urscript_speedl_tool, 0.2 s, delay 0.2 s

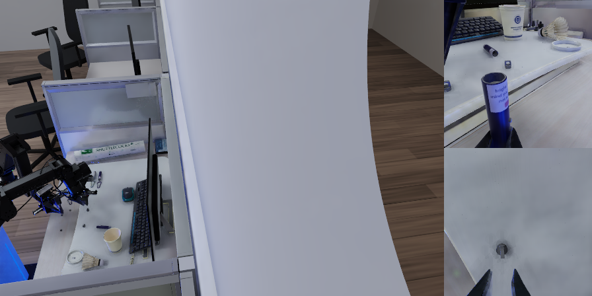R -625 1200 1169, 13 99 10, 98 -12 -15, 16. L -741 1235 1158, 81 6 -58, -58 -1 -81, 12. Camera 1305, 0 60 80, 100 0 0

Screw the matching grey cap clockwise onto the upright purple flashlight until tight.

speedl(in_tool([0.000, 0.002, 0.002, 0.00, 0.00, 0.00]), a=5) # right
rq_move(211) # right
speedl(in_tool([0.000, 0.000, 0.000, 0.00, 0.00, 0.00]), a=5) # left
rq_move(255) # left
